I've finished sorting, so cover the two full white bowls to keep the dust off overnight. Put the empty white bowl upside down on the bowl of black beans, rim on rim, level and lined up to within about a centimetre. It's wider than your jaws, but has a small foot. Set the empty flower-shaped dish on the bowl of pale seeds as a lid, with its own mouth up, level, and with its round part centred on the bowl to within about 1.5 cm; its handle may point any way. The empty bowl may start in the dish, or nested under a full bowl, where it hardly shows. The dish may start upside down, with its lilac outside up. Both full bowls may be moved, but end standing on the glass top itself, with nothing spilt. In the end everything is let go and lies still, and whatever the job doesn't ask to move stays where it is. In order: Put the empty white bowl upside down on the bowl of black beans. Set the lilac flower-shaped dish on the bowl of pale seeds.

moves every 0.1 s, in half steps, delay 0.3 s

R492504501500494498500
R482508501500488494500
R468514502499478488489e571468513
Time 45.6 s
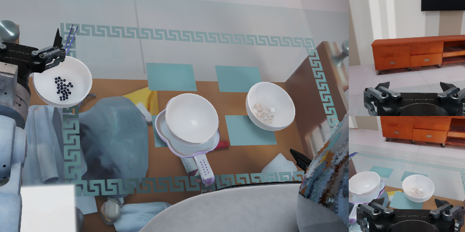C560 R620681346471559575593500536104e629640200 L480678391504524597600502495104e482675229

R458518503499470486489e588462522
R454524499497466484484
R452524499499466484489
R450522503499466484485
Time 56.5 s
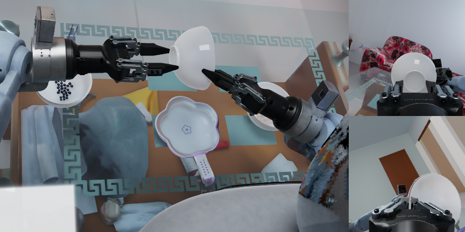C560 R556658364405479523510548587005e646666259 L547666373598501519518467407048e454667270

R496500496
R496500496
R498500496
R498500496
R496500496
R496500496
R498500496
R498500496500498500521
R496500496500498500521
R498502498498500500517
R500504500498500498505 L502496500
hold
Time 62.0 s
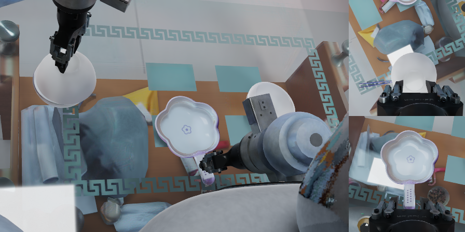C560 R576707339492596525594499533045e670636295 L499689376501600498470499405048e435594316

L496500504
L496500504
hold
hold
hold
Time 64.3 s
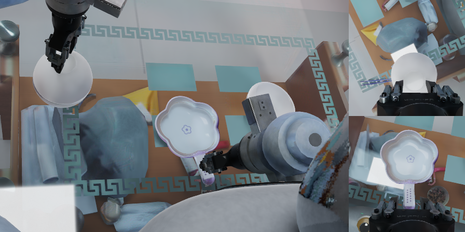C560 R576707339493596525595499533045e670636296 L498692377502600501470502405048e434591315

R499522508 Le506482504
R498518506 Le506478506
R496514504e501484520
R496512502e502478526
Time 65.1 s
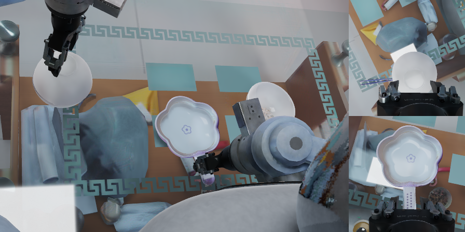C560 R576715341493597525595499533045e669632302 L497692377502600501470502405067e435588315

R496504498500500502460e501480520 Le506482504
R500498504502500500460 L496498502
R500500500500500500467
R498500498500500500473
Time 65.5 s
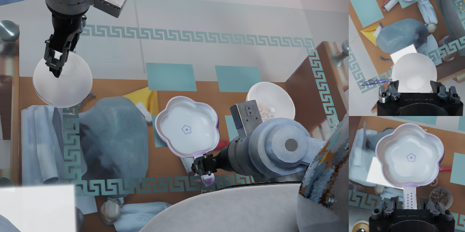C560 R575717341492597525595499532034e669631303 L497692377502600502470502405067e435587316

R496500498500500500473
R498500498500500500473
hold
hold
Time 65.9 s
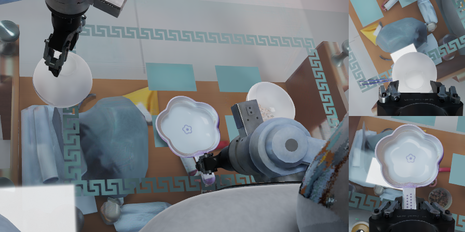C560 R576717341493597525595499532028e669630304 L497692377502600501470502405067e436586316

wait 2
R500480500 L500490500
R500462500 L500478500
R515430513 L500460498
R529410518502504500490e528434502 L500448498
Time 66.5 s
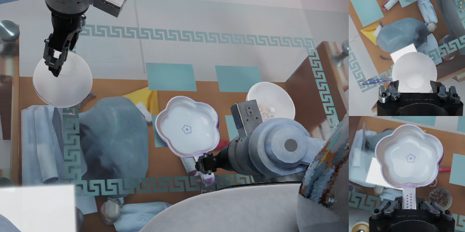C560 R575717341493597525595499532028e670629304 L497691378502600502470502405067e436585316

R544424529504508500490e536424492 L500456502
R554448530504508502490 L500472502
R562464526502510500490 L500480498e504472498
R537474520502506500490 L500486498e506470500
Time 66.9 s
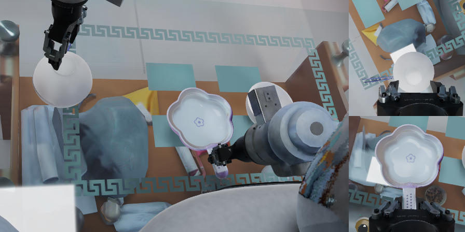C560 R580704342493597524595499530028e673621304 L497684377502600501470502405067e435582315

R537482520502506500490 L496496500
R556484522500510500490
R570482531502512498490
R546488525502508500490
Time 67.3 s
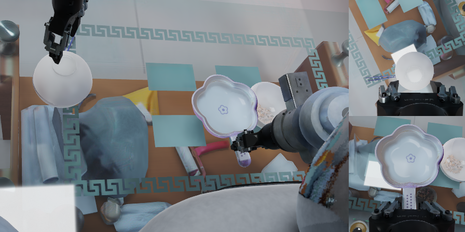C560 R589698346494597525597500525028e679611298 L497680378502600502471502404067e435577314

R544488523502508500490 Le506484504
R558484524500510500490 Le508482503
R572480531502512498490
R546486523502508498490
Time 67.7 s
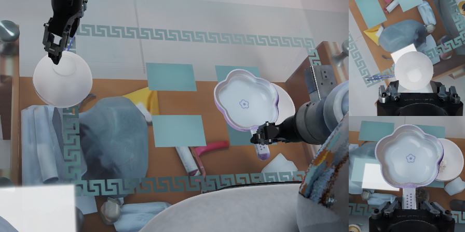C560 R600695350495597525598500518028e683602290 L497681377503600501471502404067e436577314

R535506520502508500490
R535520518500508500490
R545524515500508498490
R533518512500506500490 Le508484503
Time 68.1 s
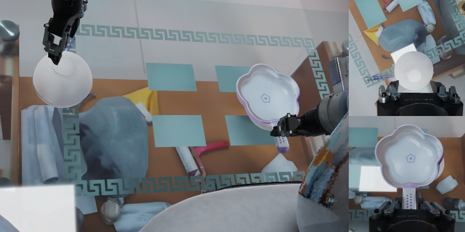C560 R610693355497596526599500512028e685597285 L497681377502600502470502405067e436575314

R529516508500506500490 Le508482503
R516508505
R510510501
R506514502
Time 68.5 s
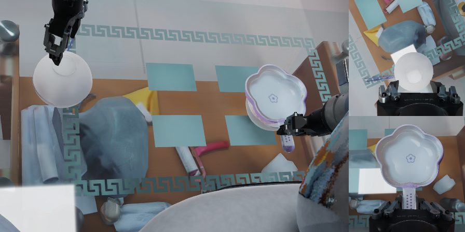C560 R616697357498596526600500508028e686596283 L497681377502600502470502405067e437574315

R506516502
R504514502
R502512502
R502512502
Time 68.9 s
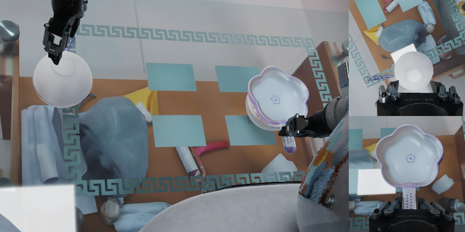C560 R618700357499596526600500507028e686596283 L497681377502600501470502404067e437573315

R502512502
R502508502 Le506490502
Le506490502
hold
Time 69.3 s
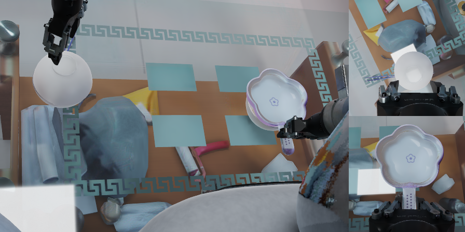C560 R618702357499596526600500507028e685596283 L497681377502600502470502404067e437573315

hold
hold
hold
R502500502500502500521
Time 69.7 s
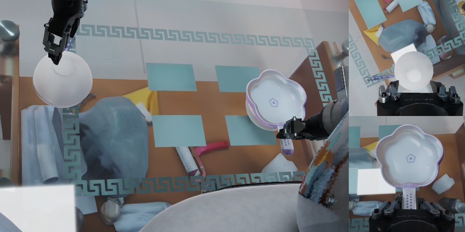C560 R618702357499597526600500507028e685597284 L497681377502600502470502405067e438572315

R500500502500502500521
R500500500500500500518
R500498500500500500506
hold
hold
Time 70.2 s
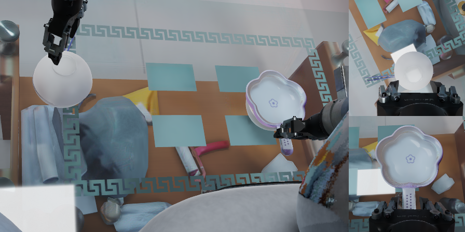C560 R618702357499596526600500507047e685597284 L497681377502600502470502404067e438572315

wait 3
R500484496500500500507
R499468492500500500507
R499442488500500500519
R499426482500500500515
R499434488502498500517
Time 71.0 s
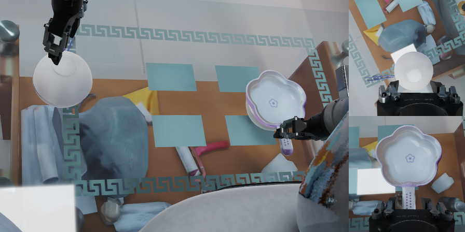C560 R619699356499597526600499506053e686595282 L497681377502600502470502404067e438572315

R497450490502498500510
R498476496502500500506
R498492500
hold
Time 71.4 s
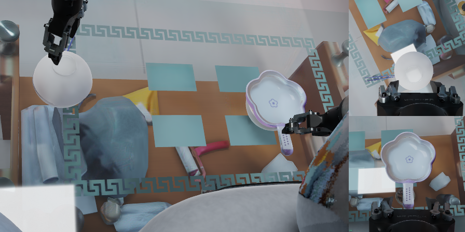C560 R619687353499597525600499506074e686590277 L497681377502600502470502404067e438572315

hold
hold
hold
hold
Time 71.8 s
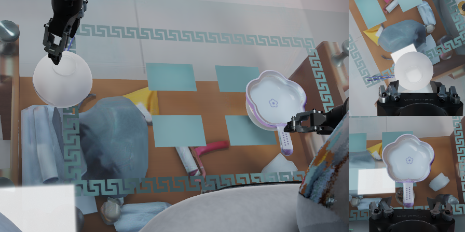C560 R619686353499597526600499506075e687589276 L497681377502600502470502404067e438572315

hold
hold
hold
hold
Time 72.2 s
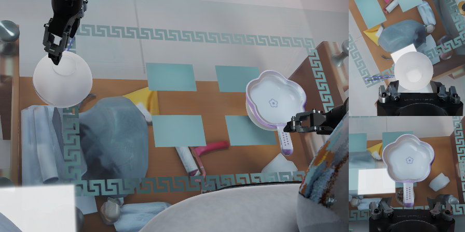C560 R619686353499597526600499506075e687589276 L497681377502600502470502404067e438572315

hold
hold
hold
hold
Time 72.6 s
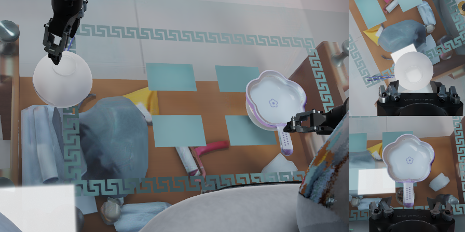C560 R619686353499597526600499506075e687589276 L497681377502600502470502404067e438572315

hold
hold
hold
hold
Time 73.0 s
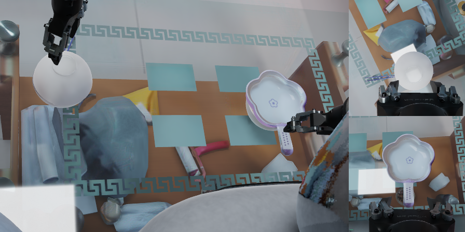C560 R619686353499597526600499506075e687589276 L497681377502600502470502404067e438572315

done
